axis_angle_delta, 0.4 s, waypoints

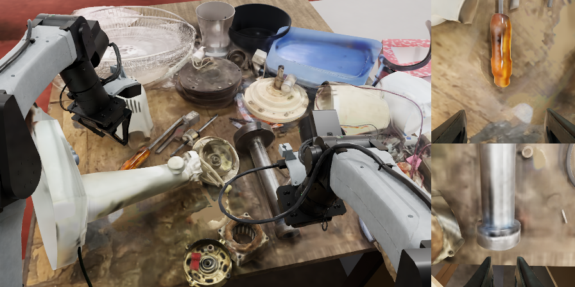R 244 -220 93, 23 6 -97, 18 -98 -2, 19. L 432 140 130, 1 -16 -99, -55 -82 13, 60. Camera -99 -53 681, 67 -3 -74, -4 -100 0

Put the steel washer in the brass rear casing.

right position: 4.2 -4.2 -1.0; rotation: 0.21 -0.32 0.92 25.3; gripper: 1.9
left position: 0.0 0.0 0.0; gripper: 6.0
